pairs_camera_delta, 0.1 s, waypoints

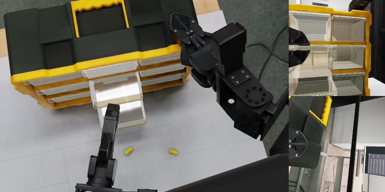R 69 -153 680, -45 -70 56, 87 -48 11, 0. L -70 32 777, 14 -96 26, 0 26 97, 11. Camera 960, 0 -22 -98

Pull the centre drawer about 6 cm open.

R: position x=+1 y=+3 z=+7 rotation rx=-1.3 ry=+0.8 rz=+0.0 | L: position x=-1 y=-1 z=-1 rotation rx=+0.4 ry=+0.1 rz=+0.3 grip=+14
